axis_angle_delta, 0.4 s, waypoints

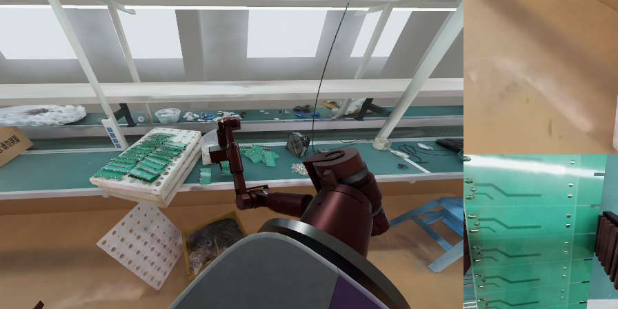R 531 -530 51, 2 -14 -99, -63 -77 9, 59. L 627 393 -115, 78 -1 -63, 0 -100 2, 92. Base. Head -46 34. Camera 33 -43 646, 55 -59 -58, -73 -68 0

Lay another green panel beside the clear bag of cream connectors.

right position: 0.1 0.5 -3.3; rotation: -0.85 0.12 0.51 0.8; gripper: 5.2
left rotation: -0.06 -0.96 0.28 0.1
head: 0.1 0.0
